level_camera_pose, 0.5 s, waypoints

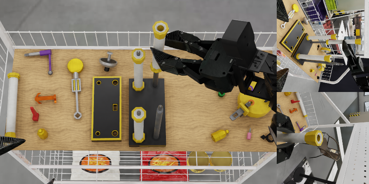R 40 778 390, -80 38 46, 50 -1 87, 18. L -179 839 185, 72 34 60, 64 0 -77, 94. Camera 1025, 0 94 35, 100 0 0
R510695348420538546550499587018 L455710296572534560564500423094

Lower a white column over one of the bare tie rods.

R510699348420538546550500587015
